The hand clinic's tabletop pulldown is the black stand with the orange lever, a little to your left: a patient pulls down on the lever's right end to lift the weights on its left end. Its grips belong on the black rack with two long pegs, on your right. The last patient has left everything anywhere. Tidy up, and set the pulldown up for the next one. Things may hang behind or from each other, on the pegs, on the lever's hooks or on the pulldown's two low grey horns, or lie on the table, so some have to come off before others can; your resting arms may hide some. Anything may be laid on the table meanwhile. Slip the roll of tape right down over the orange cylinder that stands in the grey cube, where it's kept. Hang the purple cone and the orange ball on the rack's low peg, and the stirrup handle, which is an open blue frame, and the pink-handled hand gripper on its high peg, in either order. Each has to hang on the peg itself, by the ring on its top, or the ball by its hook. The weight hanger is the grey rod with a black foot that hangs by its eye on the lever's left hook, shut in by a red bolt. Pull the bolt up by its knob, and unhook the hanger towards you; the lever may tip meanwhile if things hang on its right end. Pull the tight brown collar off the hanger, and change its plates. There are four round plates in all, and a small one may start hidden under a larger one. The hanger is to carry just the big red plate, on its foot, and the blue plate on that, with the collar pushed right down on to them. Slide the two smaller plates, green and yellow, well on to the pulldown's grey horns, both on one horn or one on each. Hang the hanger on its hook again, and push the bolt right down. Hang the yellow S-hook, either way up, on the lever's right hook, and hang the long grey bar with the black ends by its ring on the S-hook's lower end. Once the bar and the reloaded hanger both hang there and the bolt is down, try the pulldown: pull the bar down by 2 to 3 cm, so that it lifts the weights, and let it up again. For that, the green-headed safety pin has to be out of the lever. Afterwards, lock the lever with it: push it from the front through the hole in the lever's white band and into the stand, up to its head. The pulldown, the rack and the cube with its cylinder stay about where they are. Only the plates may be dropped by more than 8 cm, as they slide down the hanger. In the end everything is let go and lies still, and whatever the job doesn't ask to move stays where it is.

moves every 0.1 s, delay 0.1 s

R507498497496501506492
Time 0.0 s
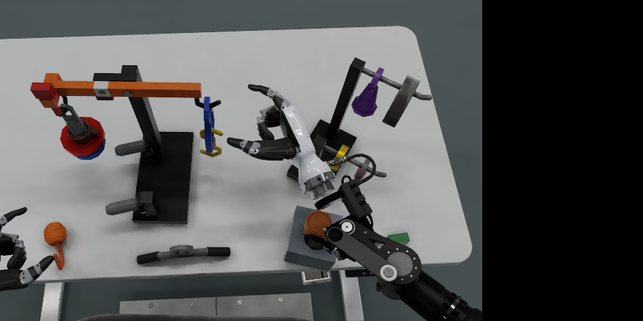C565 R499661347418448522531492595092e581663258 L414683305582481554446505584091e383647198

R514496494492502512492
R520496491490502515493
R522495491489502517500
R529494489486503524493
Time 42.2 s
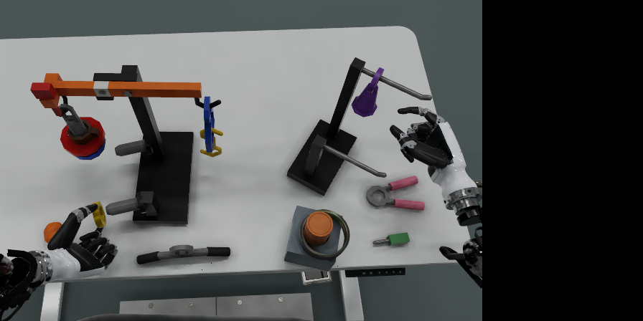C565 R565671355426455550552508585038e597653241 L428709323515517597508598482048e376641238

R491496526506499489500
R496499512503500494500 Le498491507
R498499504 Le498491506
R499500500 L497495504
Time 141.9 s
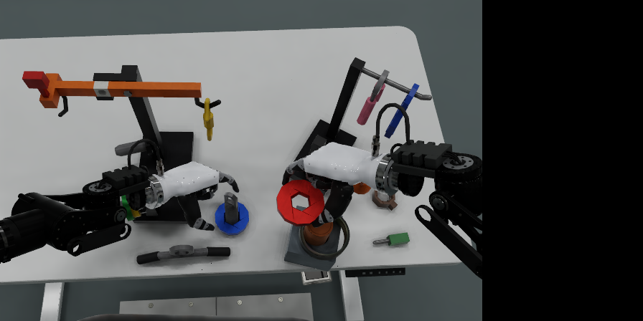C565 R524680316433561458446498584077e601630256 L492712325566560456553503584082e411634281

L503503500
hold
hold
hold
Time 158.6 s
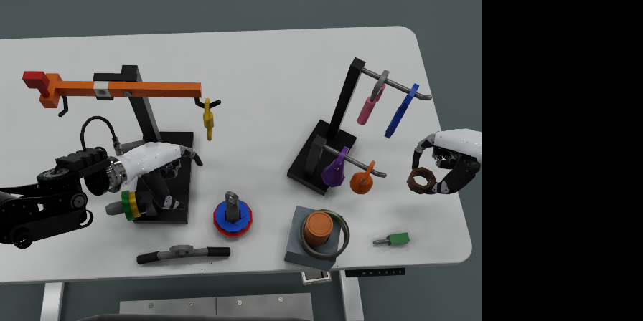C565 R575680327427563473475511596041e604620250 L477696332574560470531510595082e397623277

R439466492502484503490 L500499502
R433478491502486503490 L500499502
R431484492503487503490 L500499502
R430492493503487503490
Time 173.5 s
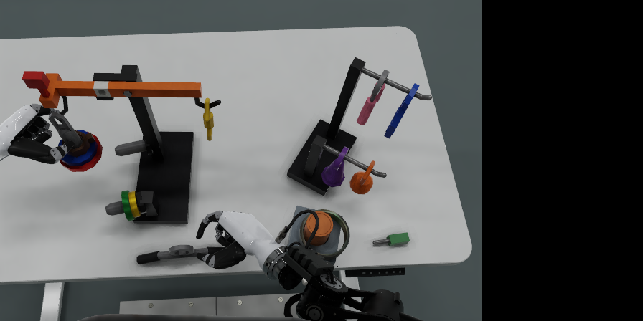C565 R479706305403523493492499600027e580667253 L426674349589540524474501596023e375618253

R492509499 L502505514
R492509498 L501506513
R493508498 L501509509
R493507498 L501510506
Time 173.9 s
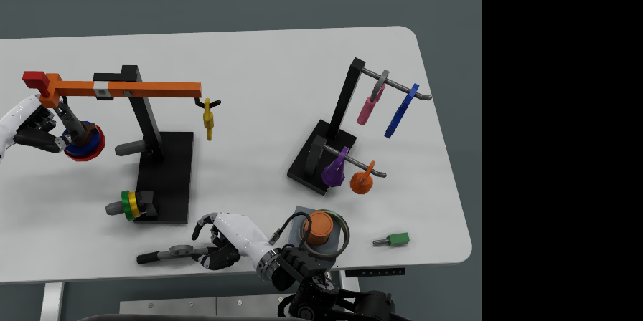C565 R477709305403523493492499600027e578668253 L426676355589539524474501596023e377620257

R494506499 L501511502
R494506499 L500512499
R496504499499500500477 L500508498499501500527
R498502499499500500477 L499505499499500500527
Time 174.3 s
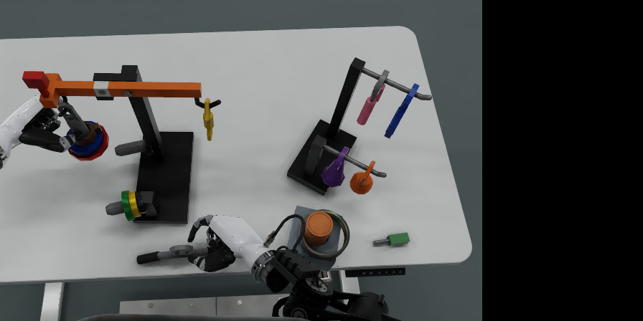C565 R475711305403523493492499600017e576669253 L427678355589539523474501597024e378622258

L499504499499500501517
L499503499499500501506
L499503499
L499504498
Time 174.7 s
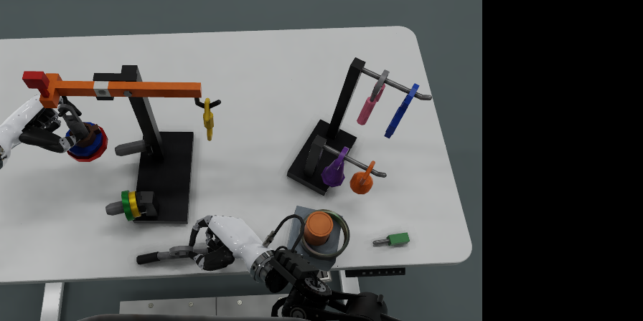C565 R475711305403523493492500600008e576670253 L427678356589539523474501597039e378622259

L499504498
L499504498
L499504498
L499504498
L499503498
L499503499
L499502499
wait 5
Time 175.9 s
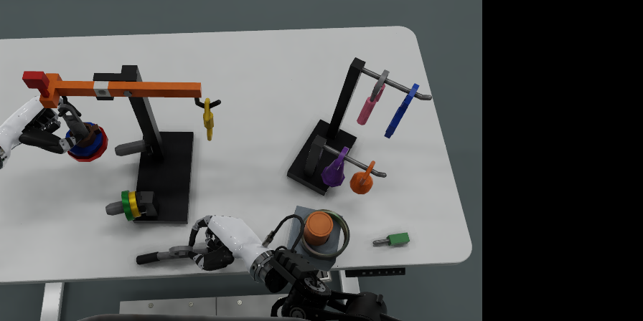C565 R475711305403523493492500600008e576670253 L426679355589540523474502597039e378622258

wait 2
R500494500 L492496497
R500489500 L483492495
R501482501 L475479493500502505491
R502478503 L473468492500505509491
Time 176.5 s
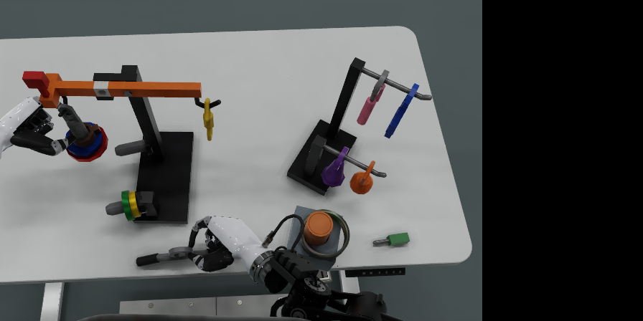C565 R475709304403524492492501600008e577669253 L422677353588542520477503597039e377618256

R503477503 L477447496501508514486
R504477503 L483436498500510517489
R504480503 L491426502502510517485
R503483503 L495424504503510515490
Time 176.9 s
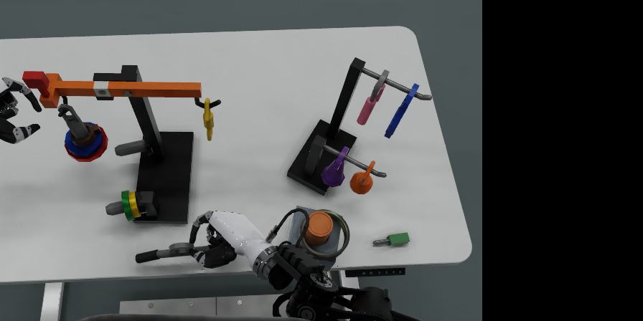C565 R476702304403524492492501600008e578667254 L416660350581559509489501599023e375608252

R501489503 L503425506503509514483
R500493503 L509427507503508514488
R500496502e499503496 L525443505504508513500e512485515
R500496502e498503495 L536460504504507511500e513489516
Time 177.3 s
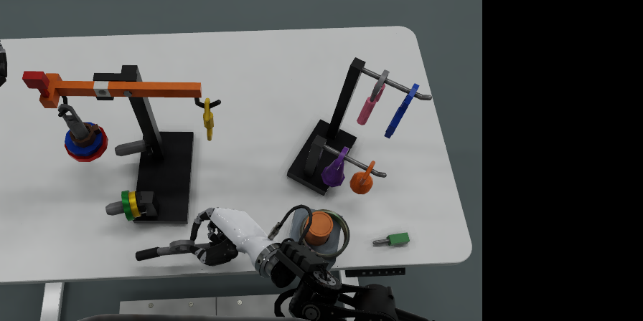C565 R477700305403524492492501600008e579666255 L417634350567574501501498600000e378598254

R499496501 L533488500501506507500
R499496502 L525497499501504504500
R499495502 L512501500
R499495502 L506499500
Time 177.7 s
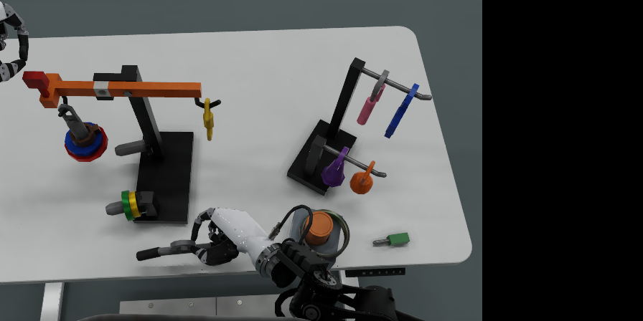C565 R477700305403524492492501600008e579667254 L428628350560580499508496600000e381596258

R499496502 L502499501
R499496502 L502499501
R499496502 L501499501
R499496502
R499496502
R499496501
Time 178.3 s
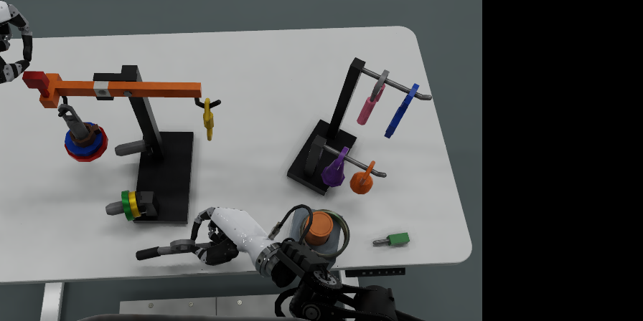C565 R477700305403524492492501600008e579667254 L428628350560580499508496600000e381596258

R500497501
hold
hold
hold
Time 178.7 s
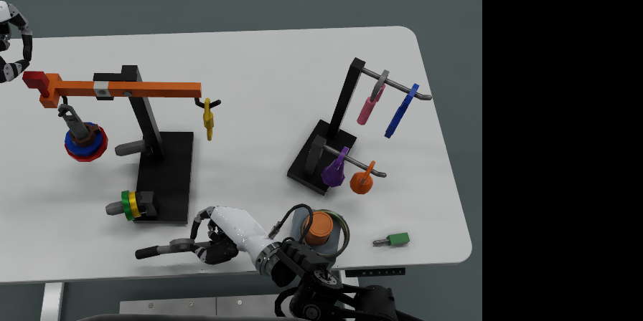C565 R477699305403523493492500600008e579667254 L428628350560580499508496600000e381596258

hold
R507495509500501499497 L501508499
R515492519500501498497 L501517498
R523488532500502497497 L499519497
R526487538500502497497 L498515498
R526487543500502497497 L499513499
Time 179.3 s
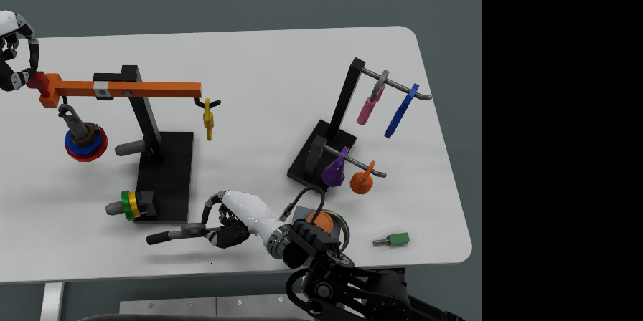C565 R483695313403525493494502600008e582663257 L428633350560580499508495600000e380597258

R525488544500502497497 L499514499
R523488546500502497497 L499514499
R522489546500502498497 L499513499
R520490547 L499512499
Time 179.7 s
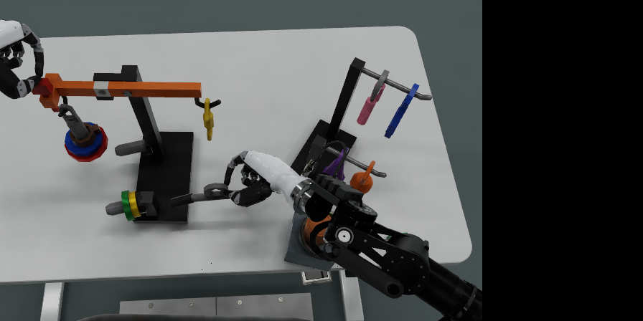C565 R492691330404529495495503600008e584657264 L428638350560580499508495600000e380599258

R519490547501502499497 L499511499
R514490548500503499497 L499508499
R510489548 L499504499
R500487546501502502497 L498492499
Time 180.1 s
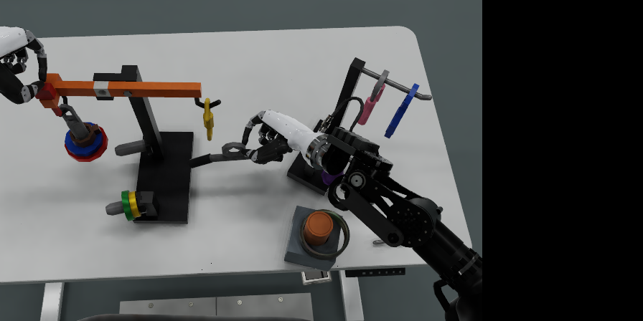C565 R500687349405530497498504600008e580652271 L428640350560580499508495600000e379600257

R493485546501503504497 L497481498
R478487526501502504497 L485476492
R468488510501502504497 L473478485
R471492497500500503497 L472486486
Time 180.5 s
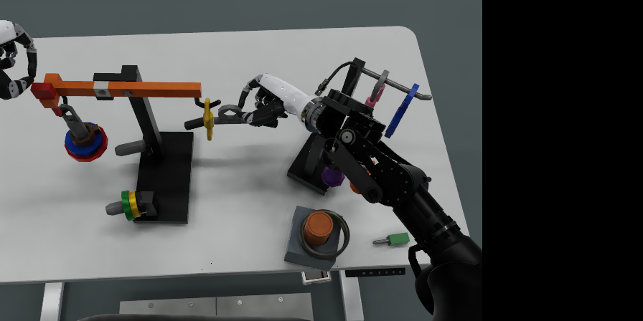C565 R494681363403525501502502600008e571650280 L424634347560580498509496600000e378598255

R481495495 L480490490
R492498497 L490496495
R497499499 L496498498
hold
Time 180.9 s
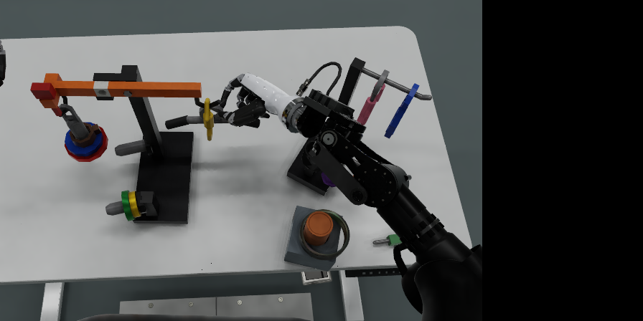C565 R489680362403524501501502600008e568651281 L419631345560580499508496600000e376597250

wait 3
R499502496501502501497
R499504491
R500506486
R501504486
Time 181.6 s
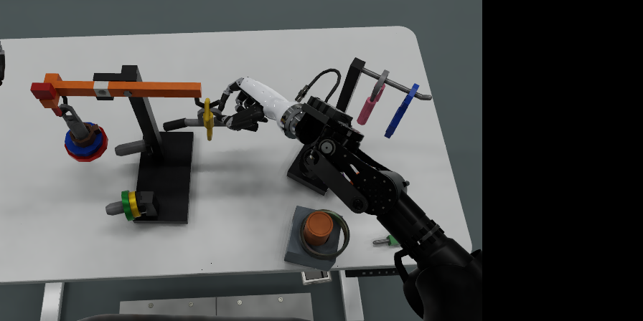C565 R488681359403523502503501600008e569652279 L418631344560580499508496600000e376597250

R501505486
R501507488
R501506492
R501506493
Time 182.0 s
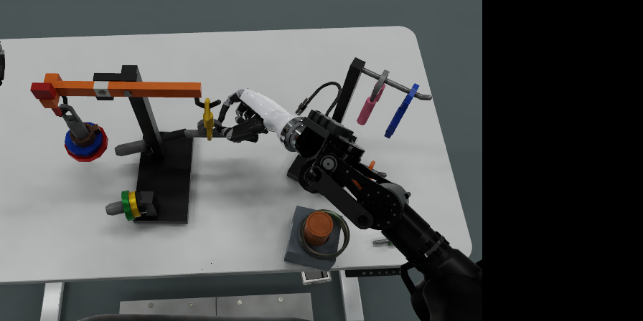C565 R488682354403522503503501600008e572654276 L418631344560580499508496600000e376597250

R501507494
R501508493
R500505495
R500506497
